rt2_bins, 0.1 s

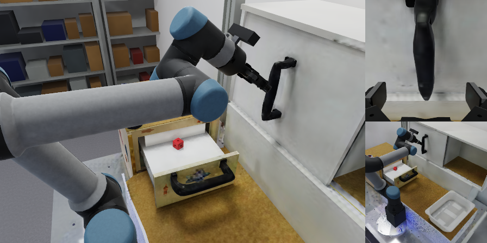R 474 152 471, 79 0 -62, -1 -100 0, 85. Camera 40 -358 768, 30 77 -57, 93 -37 0

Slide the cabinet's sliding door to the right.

0 132 128 125 128 128 128 81
